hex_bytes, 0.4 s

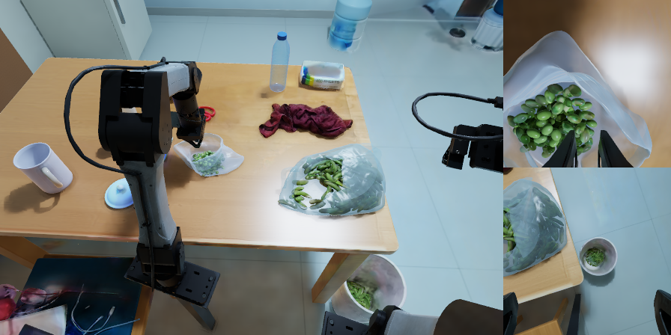R 387 380 290, 17 88 44, 95 -2 -32, 98. L -163 631 564, 1 100 5, 2 -5 100, 18. Camera 698, 0 80 60, 100 0 0

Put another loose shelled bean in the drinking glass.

8008008008008008000007F38018657FA8067FAD0B
